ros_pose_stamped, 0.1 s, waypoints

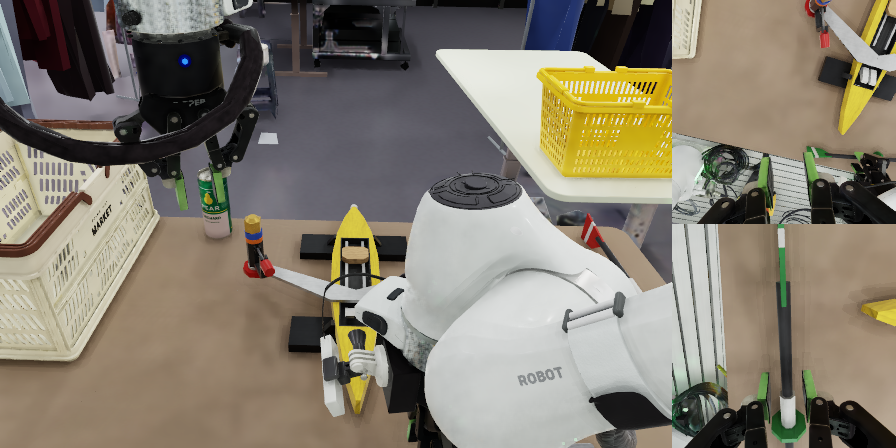R 252 -109 45, 0 1 -100, 99 13 0, 33. L 372 142 308, 0 0 -100, 40 -92 0, 31. Camera -93 -8 585, 83 1 -56, 2 -100 2
right_pose: {position: {x: 0.2519, y: -0.1090, z: 0.0446}, orientation: {x: -0.658, y: -0.753, z: -0.004, w: 0.002}}
right_gripper: {position: 0.0327}
left_pose: {position: {x: 0.3721, y: 0.1420, z: 0.3084}, orientation: {x: -0.979, y: -0.203, z: -0.001, w: 0.002}}
left_gripper: {position: 0.0309}

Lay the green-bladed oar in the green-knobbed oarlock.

right_pose: {position: {x: 0.2529, y: -0.1086, z: 0.0333}, orientation: {x: -0.664, y: -0.748, z: -0.003, w: 0.001}}
right_gripper: {position: 0.0322}
left_pose: {position: {x: 0.3721, y: 0.1420, z: 0.3084}, orientation: {x: -0.979, y: -0.203, z: 0.000, w: 0.002}}
left_gripper: {position: 0.0311}
